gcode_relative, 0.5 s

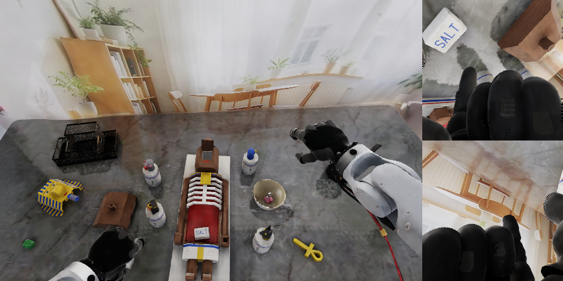R 547 -270 168, 32 40 -86, -93 -5 -37, 40, tips -22 -125 218, -7 -168 203, -6 -114 116, 1 -118 100, 4 -112 83. L 290 206 50, 0 0 -100, 97 -24 0, 47, tips -27 137 200, -17 192 193, -14 134 98, -5 130 90, 3 129 80. Camera 98 -12 714, 66 -1 -75, -1 -100 0

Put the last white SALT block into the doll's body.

T1 G91 G1 X0.0 Y0.0 Z0.0 A0.0 B0.0 C0.0 S42.8
T2 G91 G1 X0.0 Y0.6 Z-17.2 A0.0 B0.0 C0.0 S45.3
